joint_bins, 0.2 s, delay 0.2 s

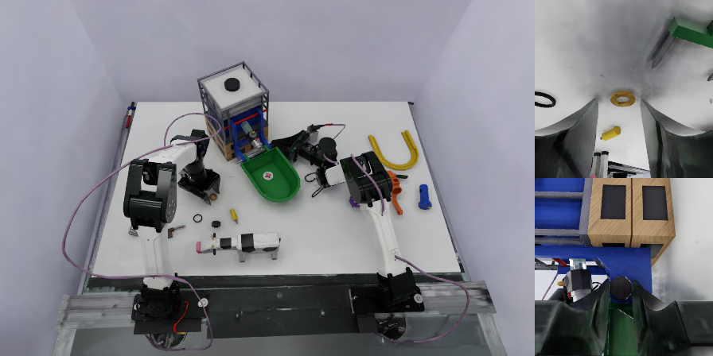R joints 17 152 85 67 -37 90, 530 -12 60, 59 81 1, 1 0 -100, 22. L joints -11 119 82 -55 1 -67, 348 214 14, -3 -1 -100, 85 -53 -2, 44. Camera -169 60 981, 52 -3 -86, -3 -100 2

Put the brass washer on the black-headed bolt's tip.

128 128 128 128 128 128 0 128 128 128 128 128 128 123
